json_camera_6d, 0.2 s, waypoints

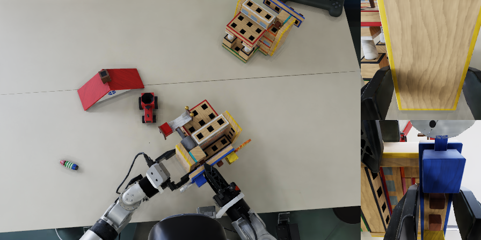R 64 119 826, -59 -77 26, 0 -32 -95, 31. L 15 107 901, 81 -55 20, 58 77 -25, 63. Camera 950, 0 -31 -95
{"right": {"position": [0.064, 0.119, 0.826], "rotation": [-0.811, 0.555, -0.185, 0.000, -0.317, -0.949], "gripper": 0.031}, "left": {"position": [0.015, 0.107, 0.901], "rotation": [0.018, -0.317, -0.948, 0.582, 0.775, -0.248], "gripper": 0.063}}

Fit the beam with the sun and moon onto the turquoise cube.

{"right": {"position": [0.063, 0.120, 0.826], "rotation": [-0.810, 0.557, -0.186, -0.002, -0.320, -0.948], "gripper": 0.017}, "left": {"position": [0.015, 0.107, 0.901], "rotation": [0.017, -0.317, -0.948, 0.582, 0.774, -0.249], "gripper": 0.049}}
